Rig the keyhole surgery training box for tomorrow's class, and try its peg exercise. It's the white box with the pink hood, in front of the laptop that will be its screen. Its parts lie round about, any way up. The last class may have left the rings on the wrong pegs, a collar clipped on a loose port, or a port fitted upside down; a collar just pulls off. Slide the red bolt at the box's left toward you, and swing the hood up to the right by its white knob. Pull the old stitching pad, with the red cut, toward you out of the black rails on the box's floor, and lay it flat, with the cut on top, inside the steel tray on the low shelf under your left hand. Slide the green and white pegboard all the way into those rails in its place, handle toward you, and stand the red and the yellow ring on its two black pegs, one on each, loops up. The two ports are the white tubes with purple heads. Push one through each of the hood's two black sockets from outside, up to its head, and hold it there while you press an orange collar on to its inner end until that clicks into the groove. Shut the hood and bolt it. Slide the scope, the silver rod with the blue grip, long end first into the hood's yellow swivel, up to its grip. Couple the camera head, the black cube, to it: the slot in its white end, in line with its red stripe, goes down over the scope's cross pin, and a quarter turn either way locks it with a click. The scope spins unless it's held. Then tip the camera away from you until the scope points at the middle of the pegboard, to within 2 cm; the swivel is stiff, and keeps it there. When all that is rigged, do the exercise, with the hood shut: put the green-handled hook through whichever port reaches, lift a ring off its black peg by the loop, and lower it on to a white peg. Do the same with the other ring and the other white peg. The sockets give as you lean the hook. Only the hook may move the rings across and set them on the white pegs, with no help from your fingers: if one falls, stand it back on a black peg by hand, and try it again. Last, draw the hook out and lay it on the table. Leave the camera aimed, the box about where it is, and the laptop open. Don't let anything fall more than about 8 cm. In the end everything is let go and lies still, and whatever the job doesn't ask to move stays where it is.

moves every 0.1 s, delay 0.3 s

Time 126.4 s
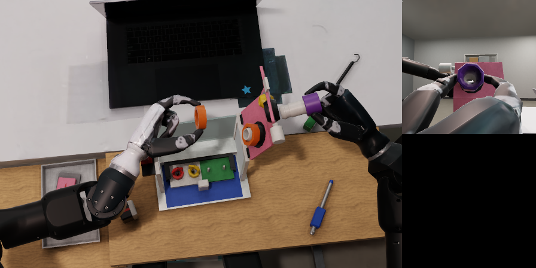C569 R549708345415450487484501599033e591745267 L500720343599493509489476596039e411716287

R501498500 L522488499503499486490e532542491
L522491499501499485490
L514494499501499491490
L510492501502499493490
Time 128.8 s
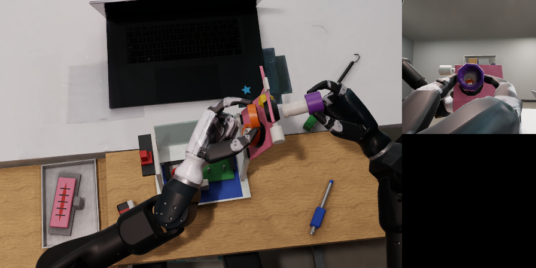C569 R549707345415449487485501599033e591745267 L523714341590458508480475595039e441747280

hold
R497500500500501500490 L503498500
R493500500500503501490 L506497501499499500490
R491502499 L507497501
R489505498 L507498500e510506496
R490506498 L504500500e509507494
R490505498 L502502500
R488505498 L501504500
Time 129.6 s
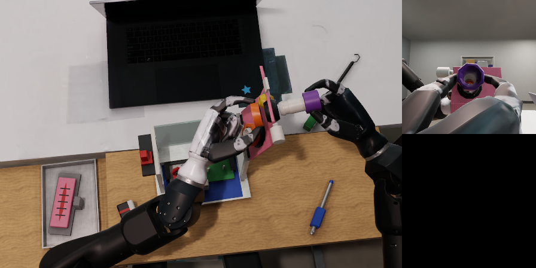C569 R548706345415448489488500599033e590746266 L524713341590457509479475595039e443747280

R486505499 L501502500
R485505499 L501502501
R486504499 L502502501
R489504499 L502501500e505505495
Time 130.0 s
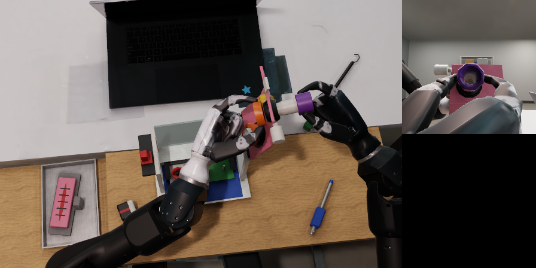C569 R545707344415448490488500599033e588748266 L525712341590457509479475594039e445748279

R491504499 Le506506495
R491503499 L501501500
R491503499 L501502500
R492503499
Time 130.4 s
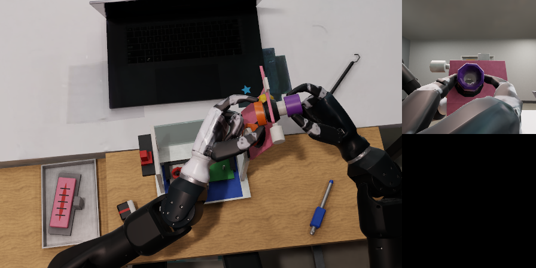C569 R540708344415448490488500599033e586749266 L525712341590458509479475594039e446749278

R492504499 L503501500
R491504499 L504500500
R493504499 L504500500
R495503500 L502501500
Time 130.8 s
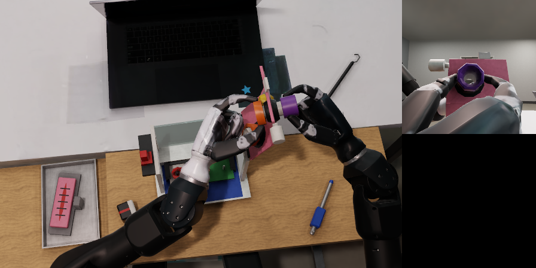C569 R539709344415448490488500599033e584750266 L525712341590457510478475594039e447749278

R497502500
R497502500
R497502500
R497502500
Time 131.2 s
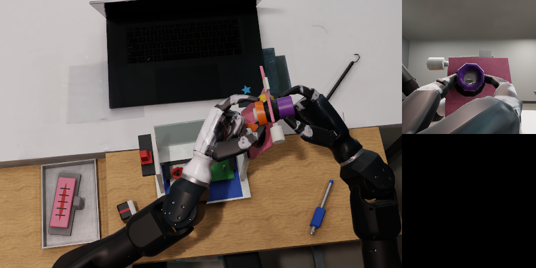C569 R537709344415448490488500599033e584750266 L526712341590457510478476595039e447749278

R497502500
R498502500
R498502500
R498502500
R498501500
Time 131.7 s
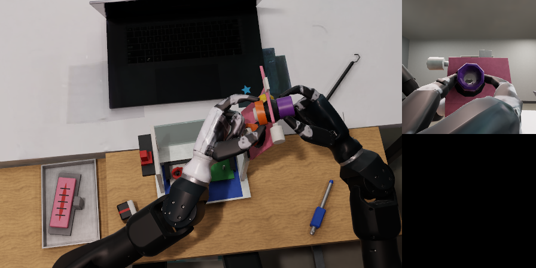C569 R537709344415448490488500599033e584750266 L526712341590457510478476594039e447749278

R498501500
R498502499
R499502500
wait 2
R498501500
hold
R499501500500499499520 L501500500500500500520
R499501500500499499520 L501500500500500500520
R499502500500500499516 L501500499500500500516
R503498500501501500505 L498498500501500499505
R504497500 L496497501
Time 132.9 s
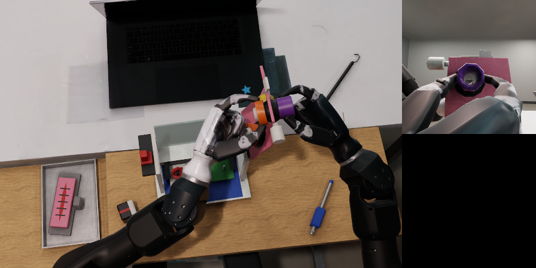C569 R537710344415449490488500599037e584750266 L526713341590457510479476595043e447749278

R504497500 L497497501
R503498500 L498498500
R513496501 L487500498
R523493502 L476501496
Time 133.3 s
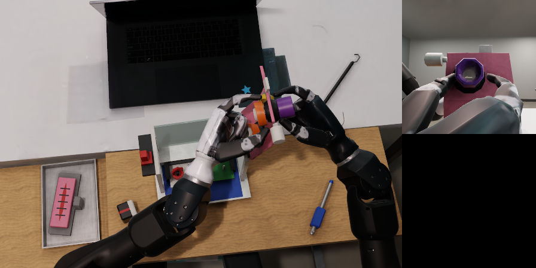C569 R536711344414449489487501599043e584750266 L527713341590458509479476595049e448750278

R527499500502500495500 L476501495504499503500
R525505496504500489500 L483500495508498507500
R519512492505501483492 L493498495512499510486
R515517490506501480492 L499497496514500512486
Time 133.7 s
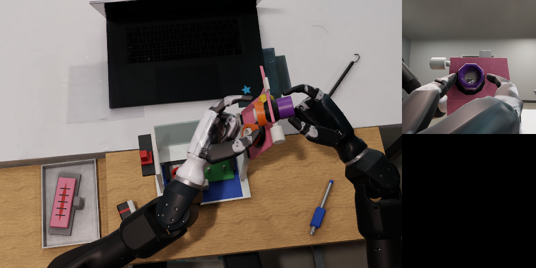C569 R541709343414450488487500599043e586749265 L522713340590458508479474594049e444750277

R511519487506500480500 L501495497515499512495e494494504
R510521487505500480500 L501495498516499512500e495495504
R509521486506499480500 L501496499515499511500
R509520486506499480500 L500496500515498512500
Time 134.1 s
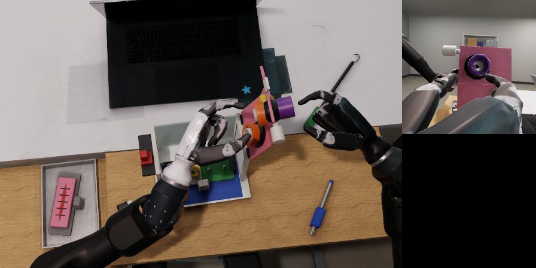C569 R547714341405471486487495599040e595745264 L520712338595470503483455588041e437748278

R509520486506499481500 L501495499515499512500
R509520485507499481500 L502495498515499512500
R509521486507498481500 L502496498515498512500
R509521486508497481500 L502495498515498512500
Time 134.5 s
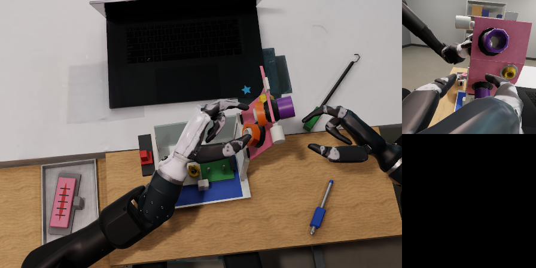C569 R550722336401499484484490598040e603741260 L520710337599485501490435575041e435745280

R508522487508497481500 L502495498515498513500
R507522487508496482500 L501495498515497513500e493490506
R507522488508496482500 L502496498514496513500e494490505
R507522488507497482500 L502495498513495512500
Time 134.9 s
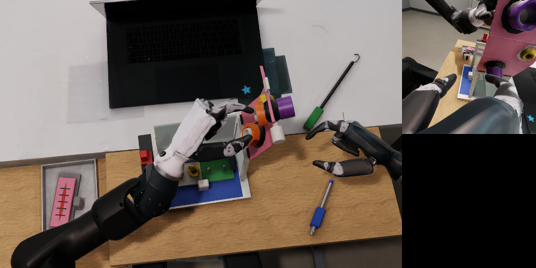C569 R553730331405527483478484596040e609738257 L521709335600502502501419559041e432740283

R506522488508496482500 L501494498514495513500
R506522488508495482500e504499493 L502494497514496513500
R506522490508494483500e503499495 L502494498514496513500
R505521490508493484500 L502495498515496513500
